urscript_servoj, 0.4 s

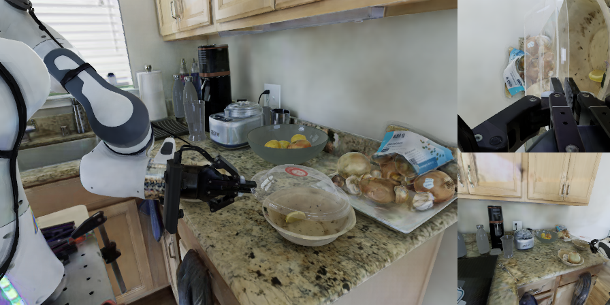R joints 96 60 -58 -158 -123 140 128, 435 -78 126, 85 -49 -18, -16 7 -98, 9. Camera 122 -482 412, 51 78 -37, 83 -56 -5
servoj([1.6759, 1.0480, -1.0199, -2.7653, -2.1544, 2.4489, 2.2314])
rq_move(229)

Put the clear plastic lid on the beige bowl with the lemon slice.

servoj([1.6179, 1.0872, -1.0131, -2.7331, -2.1860, 2.4116, 2.2821])
rq_move(255)
